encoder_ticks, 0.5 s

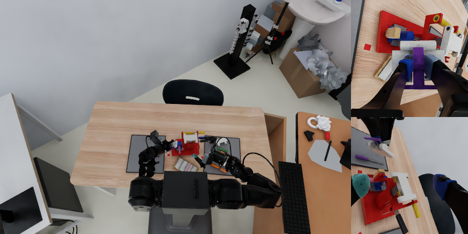R joints 13 64 -49 102 -1 1 28, 257 -72 232, 52 84 -18, 69 -29 66, 87. L joints -1 -7 -1 109 -48 25 67, 293 76 167, 50 -52 -69, 22 -70 68, 14. Camera -111 17 1246, 47 2 -88, 2 -100 -2
2194,2777,1485,3211,2040,2061,2371,87,2042,1966,2042,3288,1507,2330,2813,14

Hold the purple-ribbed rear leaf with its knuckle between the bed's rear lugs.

2184,2677,1460,3031,1886,1868,2614,88,2067,1963,2023,3313,1288,2318,2876,0
